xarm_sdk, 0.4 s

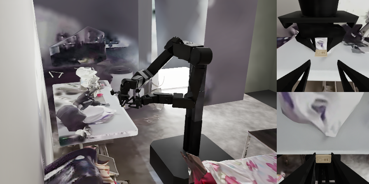R 530 -4 78, 21 -1 -98, -2 -100 1, 36. L 474 -11 70, 99 -2 -14, -2 -100 0, 65. Camera 972 1636 798, -31 -89 -34, -94 33 0
right.set_servo_cartesian([529.7, -3.8, 77.8, 179.5, -12.1, -1.0])
right.set_gripper_position(309)
left.set_servo_cartesian([474.2, -10.8, 70.3, 179.6, -81.9, -1.0])
left.set_gripper_position(551)

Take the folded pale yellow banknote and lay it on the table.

right.set_servo_cartesian([530.2, -4.6, 79.2, 179.6, -12.2, -1.3])
right.set_gripper_position(215)
left.set_servo_cartesian([485.7, -7.8, 70.0, 182.9, -82.1, -4.4])
left.set_gripper_position(544)
